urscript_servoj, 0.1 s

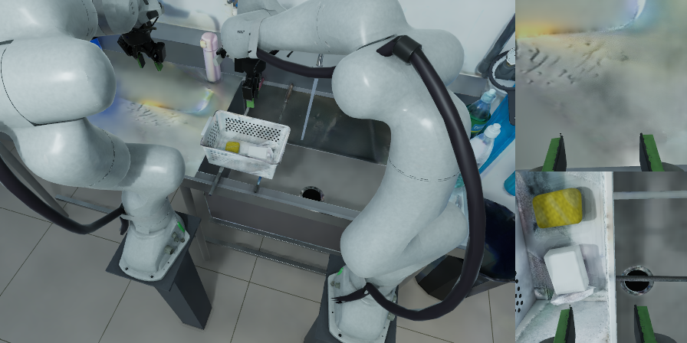R joints 35 16 11 -104 1 117 -44, 420 138 565, -10 1 -100, 100 1 -10, 44. L joints 13 -30 9 -148 1 129 22, 399 459 641, 20 0 -98, 0 -100 0, 54. Camera -363 -107 1313, 56 16 -81, 28 -96 0
servoj([0.6162, 0.2875, 0.1867, -1.8213, 0.0145, 2.0376, -0.7766]) # right
rq_move(126) # right
servoj([0.2321, -0.5305, 0.1648, -2.5873, 0.0164, 2.2433, 0.3870]) # left
rq_move(98) # left

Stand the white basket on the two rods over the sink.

servoj([0.6069, 0.2826, 0.1872, -1.7784, 0.0353, 1.9789, -0.7862]) # right
rq_move(127) # right
rq_move(97) # left
